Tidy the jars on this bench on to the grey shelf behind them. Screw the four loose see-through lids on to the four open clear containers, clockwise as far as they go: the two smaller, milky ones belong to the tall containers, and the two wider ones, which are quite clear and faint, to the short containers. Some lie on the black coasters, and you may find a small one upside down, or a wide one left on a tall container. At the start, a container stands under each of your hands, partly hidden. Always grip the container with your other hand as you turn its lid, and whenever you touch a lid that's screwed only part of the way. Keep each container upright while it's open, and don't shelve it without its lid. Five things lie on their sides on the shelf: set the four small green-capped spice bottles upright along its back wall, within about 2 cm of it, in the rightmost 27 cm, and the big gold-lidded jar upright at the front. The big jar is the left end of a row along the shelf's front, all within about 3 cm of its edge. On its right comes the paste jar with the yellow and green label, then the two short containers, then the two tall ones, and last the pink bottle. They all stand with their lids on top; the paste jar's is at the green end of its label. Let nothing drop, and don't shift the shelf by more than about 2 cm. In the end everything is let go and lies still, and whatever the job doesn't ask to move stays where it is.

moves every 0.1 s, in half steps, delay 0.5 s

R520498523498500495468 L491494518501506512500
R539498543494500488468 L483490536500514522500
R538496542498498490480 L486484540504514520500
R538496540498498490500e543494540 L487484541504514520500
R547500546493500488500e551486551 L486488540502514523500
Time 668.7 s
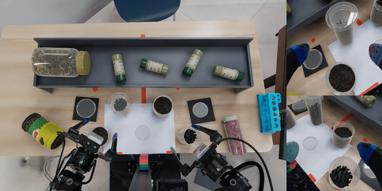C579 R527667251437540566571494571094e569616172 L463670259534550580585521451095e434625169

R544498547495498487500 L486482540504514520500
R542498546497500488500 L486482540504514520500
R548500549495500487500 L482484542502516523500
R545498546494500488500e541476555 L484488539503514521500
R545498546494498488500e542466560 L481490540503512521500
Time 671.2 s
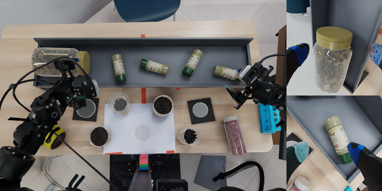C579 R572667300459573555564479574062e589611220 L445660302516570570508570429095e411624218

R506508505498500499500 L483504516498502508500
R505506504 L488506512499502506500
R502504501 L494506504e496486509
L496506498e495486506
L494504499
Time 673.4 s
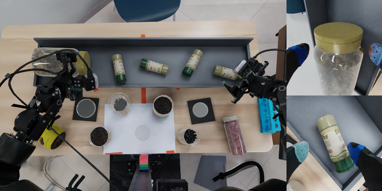C579 R573673305460575553563480575062e587612228 L441666310511572569497570428095e412621225

R498508508 L504510511
R498510508 L504512511
R497508507 L505510509e504494515
R500504504 L504504506e501492512
L503500504
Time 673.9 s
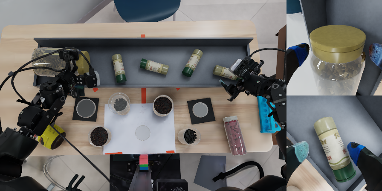C579 R571676307461575553563480575062e585614230 L441669312511572569498570428095e413621228

L503498504
hold
hold
hold
R502500501500500500460 L500500500500498500474
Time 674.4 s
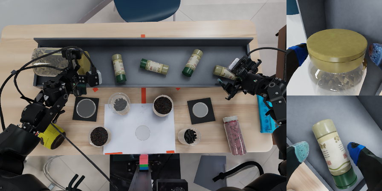C579 R570677309461575554563480575062e584615232 L442671314512571569497570428095e414621231

R500500500500500500460 L500500500500498500474
R500502500500500500471 L501500498499500502483
R499502497498500499483 L503500499499500502483
R498502499498500499483 L501502498499500502483
R501502498498500499483
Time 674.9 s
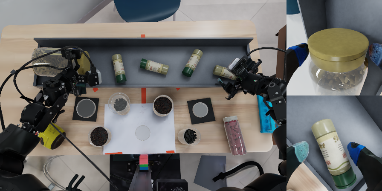C579 R571677309461574554564479574049e584614232 L442671315512571570498570429087e414621231

R503494504504492486490 L496482500502498486490
R504486506508484473490 L492462503505498471490
R506484507509482467490 L492452503508498464490
R506480510511482468490 L494452504510496465490
R507476512511482468490 L492452503511496463490
